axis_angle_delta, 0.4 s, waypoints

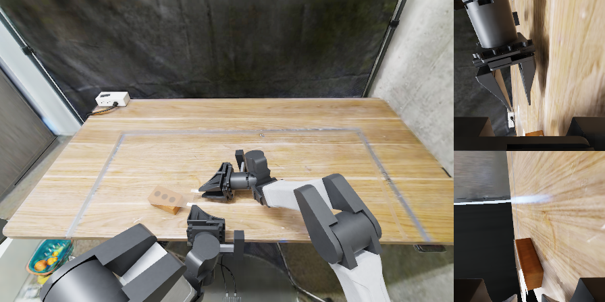R 431 114 44, 14 96 -23, -6 -22 -97, 29. L 367 137 44, 97 -1 -24, -24 2 -97, 29. Camera 64 27 627, 69 2 -73, 1 -100 -2

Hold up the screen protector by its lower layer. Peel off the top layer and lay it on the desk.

right position: 0.6 1.3 0.0; rotation: 0.18 -0.42 0.89 1.3; gripper: 3.0
left position: 1.6 -0.2 0.2; rotation: -0.40 -0.41 0.82 1.3; gripper: 2.9
